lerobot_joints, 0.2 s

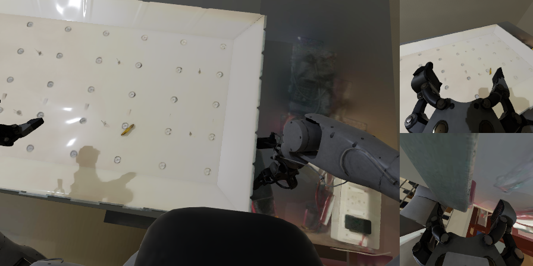R joints -139 61 119 -101 58 11 63, 288 -184 51, -45 13 -89, 29 -92 -28, 115. L joints 92 -55 -154 -121 0 -29 -80, 352 454 334, 89 -35 -27, -36 -93 2, 121. Camera 191 23 879, 27 4 -96, 15 -99 0
{"right_j1.pos": -139.4, "right_j2.pos": 61.4, "right_j3.pos": 119.2, "right_j4.pos": -101.1, "right_j5.pos": 58.5, "right_j6.pos": 10.5, "right_j7.pos": 62.7, "right_grip.pos": 95, "left_j1.pos": 91.8, "left_j2.pos": -54.7, "left_j3.pos": -154.3, "left_j4.pos": -120.6, "left_j5.pos": 0.4, "left_j6.pos": -29.2, "left_j7.pos": -80.3, "left_grip.pos": 100}

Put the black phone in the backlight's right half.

{"right_j1.pos": -139.7, "right_j2.pos": 61.7, "right_j3.pos": 119.6, "right_j4.pos": -101.5, "right_j5.pos": 58.9, "right_j6.pos": 11.0, "right_j7.pos": 62.2, "right_grip.pos": 96, "left_j1.pos": 91.8, "left_j2.pos": -54.7, "left_j3.pos": -154.3, "left_j4.pos": -120.6, "left_j5.pos": 0.4, "left_j6.pos": -29.2, "left_j7.pos": -80.3, "left_grip.pos": 100}
